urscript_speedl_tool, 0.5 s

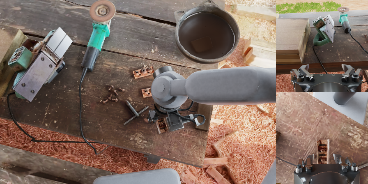R 82 875 238, 0 100 0, -96 0 -28, 53. L -474 731 113, 20 59 78, 97 2 -26, 88. Camera 885, 0 93 37, 100 0 0

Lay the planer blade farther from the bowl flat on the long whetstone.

speedl(in_tool([0.001, -0.002, -0.017, 0.00, 0.00, 0.01]), a=5) # right
rq_move(196) # right
speedl(in_tool([0.000, 0.000, 0.000, 0.00, 0.00, 0.00]), a=5) # left
rq_move(0) # left
